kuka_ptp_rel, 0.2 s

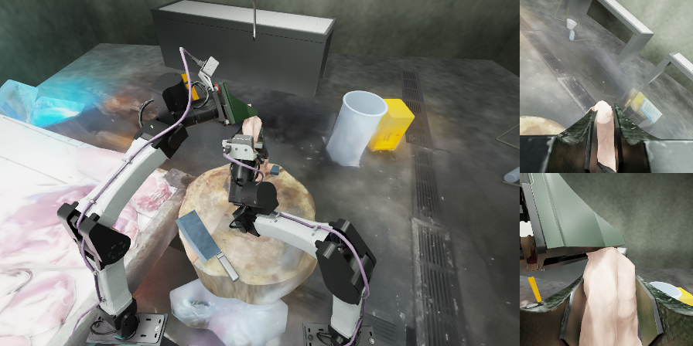R joints 53 105 79 80 43 -47, 386 -27 446, 80 -8 59, -13 -99 5, 48. L joints -26 109 124 -8 39 -35, 415 -25 487, 43 -90 11, -81 -32 49, 13. Camera -126 -62 825, 69 1 -73, 5 -100 2

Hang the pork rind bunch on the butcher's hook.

R: PTP_REL {A1 0.03, A2 0.07, A3 0.01, A4 0.29, A5 0.14, A6 -0.21}
R: GRIP(10.2)
L: PTP_REL {A1 -0.10, A2 -0.07, A3 -0.04, A4 -0.22, A5 -0.43, A6 -0.05}
L: GRIP(0.0)
